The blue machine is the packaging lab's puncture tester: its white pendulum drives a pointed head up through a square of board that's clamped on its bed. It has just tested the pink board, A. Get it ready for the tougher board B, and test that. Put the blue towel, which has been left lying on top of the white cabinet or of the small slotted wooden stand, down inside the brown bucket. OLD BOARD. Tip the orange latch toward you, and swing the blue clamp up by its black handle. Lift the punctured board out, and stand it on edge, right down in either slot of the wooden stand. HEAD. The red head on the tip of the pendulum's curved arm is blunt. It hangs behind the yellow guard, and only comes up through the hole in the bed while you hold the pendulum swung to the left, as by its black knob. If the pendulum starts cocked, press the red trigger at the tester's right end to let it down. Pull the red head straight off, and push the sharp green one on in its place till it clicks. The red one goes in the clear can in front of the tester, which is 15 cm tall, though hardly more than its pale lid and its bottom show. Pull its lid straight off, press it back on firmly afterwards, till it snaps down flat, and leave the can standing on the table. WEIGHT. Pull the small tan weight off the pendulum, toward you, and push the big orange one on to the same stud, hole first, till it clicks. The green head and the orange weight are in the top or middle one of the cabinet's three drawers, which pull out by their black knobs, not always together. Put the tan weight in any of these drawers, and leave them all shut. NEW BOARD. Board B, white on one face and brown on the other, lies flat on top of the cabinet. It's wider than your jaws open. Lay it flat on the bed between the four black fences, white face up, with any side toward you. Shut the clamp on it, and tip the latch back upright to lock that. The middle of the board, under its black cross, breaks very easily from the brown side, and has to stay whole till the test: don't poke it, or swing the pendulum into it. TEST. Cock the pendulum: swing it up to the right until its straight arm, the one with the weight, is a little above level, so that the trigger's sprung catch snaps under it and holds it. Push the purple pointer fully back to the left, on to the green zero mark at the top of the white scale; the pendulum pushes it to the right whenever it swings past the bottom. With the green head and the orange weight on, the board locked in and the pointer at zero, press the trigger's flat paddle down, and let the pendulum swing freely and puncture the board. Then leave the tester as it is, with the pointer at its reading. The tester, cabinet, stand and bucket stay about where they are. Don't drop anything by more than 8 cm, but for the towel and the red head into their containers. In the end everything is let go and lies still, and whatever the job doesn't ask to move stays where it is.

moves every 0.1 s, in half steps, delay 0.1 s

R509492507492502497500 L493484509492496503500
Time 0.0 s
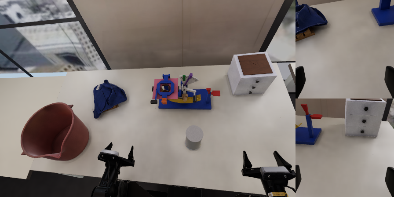C557 R577682290506527596600497495100 L435689306511543590598512482100

R518482512483506494500 L486468520487492506500
R528468529478508488500 L477452541481488506480
R533458542476510483500 L471446558477484507480
R534460546478510483500 L471448562478484505490
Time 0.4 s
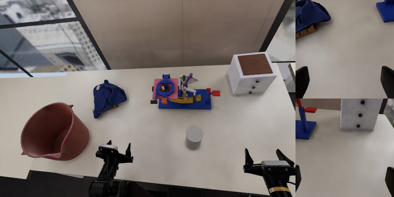C557 R580681292510537592599493492100 L433686310506552585598513485086

R537462558482510482460 L468458570480486502500
R539468570484512482460 L467470577480486502500
R540468578483512480460 L467478580478488501500
R527474557490510485473 L479482559486490500500
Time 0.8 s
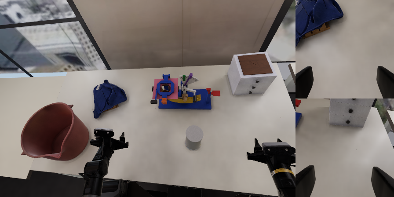C557 R586676301519548585598482488059 L427680320498564577599514491080

R525480559492508487486 L475488559488490499500
R528492567491508489500 L471498564486490498500
R532496579489508489500 L467500575481488496500
R526492563495506491500 L475500559485492496500
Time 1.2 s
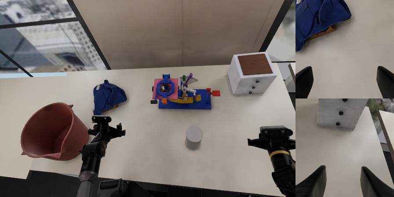C557 R590674312527552581595474484039 L423678331494571571599513496080

R524494566497502494500 L477504559487492495500
R527502573 L473512564485492494500
R528500585498500500500 L471510574485490492500
R520498568 L477508557487492493500
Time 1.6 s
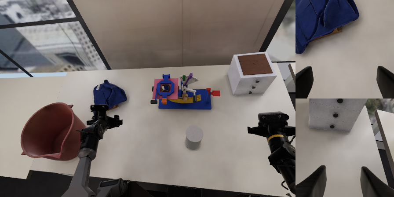C557 R595676323530555577594471484039 L418680342492577563599511499080

R520500568502500502500 L479510557489492493500
R523504574503498506500 L475514561489492491500
R524506584503496508500 L470516572487490490500
R518502566503496506500 L479514557491492491500
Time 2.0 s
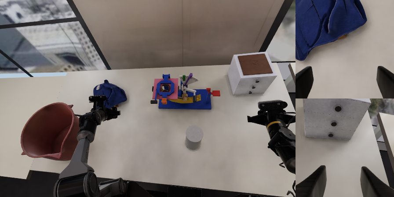C557 R598677335529556577595474484039 L414682352492582557600508502080

R516502567505494507500 L481514557491492489500
R517504575507494511500 L479516563491494489500
R518506586510492513500 L475518574490492487500
R514504567507492511500 L481516557493494489500
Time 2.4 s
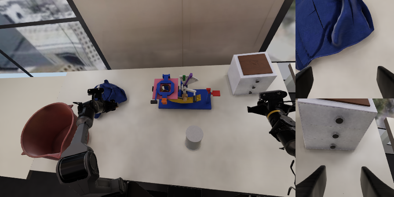C557 R601679347523557579597480486039 L410685362494585552600503506080

R512504563507492511500 L484516552495496489500
R511506561508492513500 L486516548495498489500
R511506561508492513500 L486514548495498491500
R510504551507492511500 L489512542495498491500
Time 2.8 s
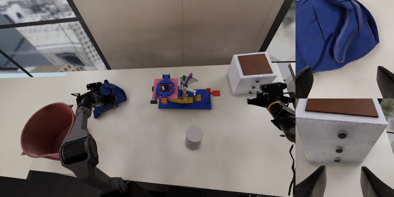C557 R602681357515555582599488490039 L407688371497587549600498509080

R507502541505494509500 L492510535497498492500
R505498528505496505500 L494506521497498494500
R507498523503496506500 L496504519
R507500521502496504500 L496504519499500494500
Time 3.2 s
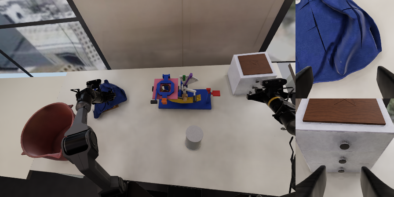C557 R603682363510554583600494493039 L406690376499588547599496509080

R509500521503496506500 L494506519499498494500
R507502521502496504500 L494506519499498494500
R507500521503496506500 L496506519499500494500
R506500519502496504500 L496504519499500494500
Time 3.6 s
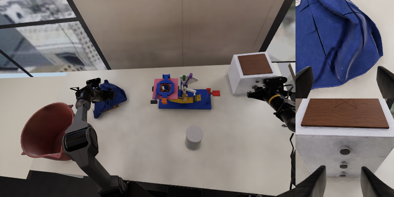C557 R603683366506554584600497495039 L405691379501588547599494510080

R506500515 L498504514
R507498511 L499502508
R507496507 L499500506
R507496505 L500498504
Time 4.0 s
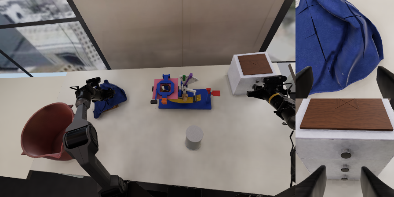C557 R603684368504554584600499496039 L405692381502589546599493510080

R506496503
R506496503
R504496503
R502498502
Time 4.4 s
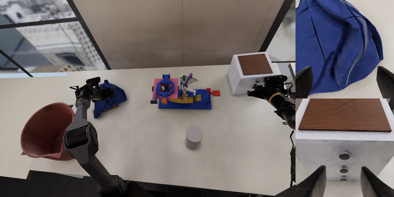C557 R604684368504553584600499496039 L405692381502589546599492510080

hold
hold
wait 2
R498508516502498500500 L503520512
R498516532 L509540523
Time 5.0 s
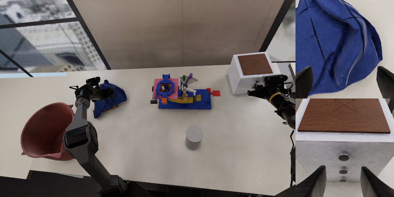C557 R604683369504553585600498496039 L405692381503589546599492510080

R499518538 L510558535
R496516537 L511564543
R493510527 L513554541
R492506521 L510544537
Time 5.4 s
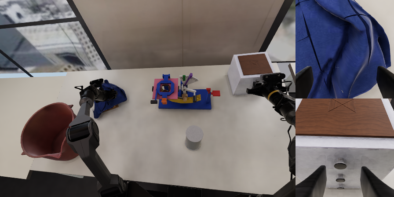C557 R605687374504553585600498496039 L405702385503589545599492510080

R494504515 L508530529
R493502511 L507524525
R495502507 L508522519
R495500505 L508524513
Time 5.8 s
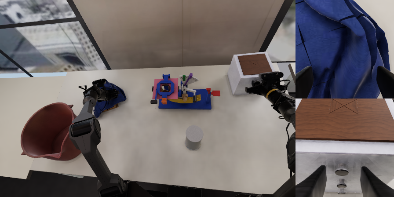C557 R605688376503552585600499497039 L405706390502589546599492510080

R496500502 L509524509
R496500502 L509526507
R496500502500500500462 L510524503
R496500502500500500462 L510524501
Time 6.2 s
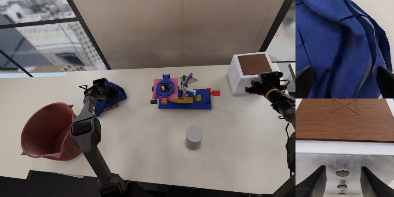C557 R605688377503552585600499497031 L405706391502588548599492510080

R498500500500500500478 L510524499
R498500500500500500486 L510524499
R498500500500500500486 L510524499
R498500500500500500486 L510522499
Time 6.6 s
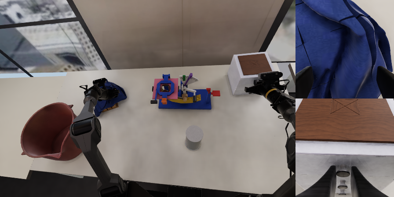C557 R605688377503552585600499497015 L405707392502588548599492510080

R499500474 L510522497496500498460
R500502448 L507520495496500497460
R499504422 L507516491494500497460
R495504410 L501518488494500499460
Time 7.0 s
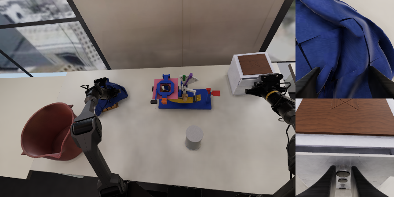C557 R604688372504553585600499496015 L406706393502586550599492510055

R496504416 L502532482490500497460
R496504416 L502534480488500497460
R497504412 L501534478488500497460
R496504420 L501534478488500497460
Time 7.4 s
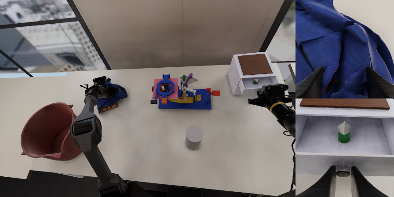C557 R603688359504553585600499496015 L406705394502586552599492510050

R497504428 L502532480490500497490
R498504432 L502532480490500497490
R498504452 L502532480490500497490
R499502472 L501532478488500497490
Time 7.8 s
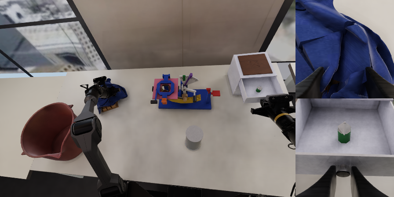C557 R603688348504553585600499497015 L406705394502586552599492510050

R500502486 L499510476488500497490
R501502490 L497488474488498497490
R499502490 L497458474490498497490
R499502490 L499432474492498497490
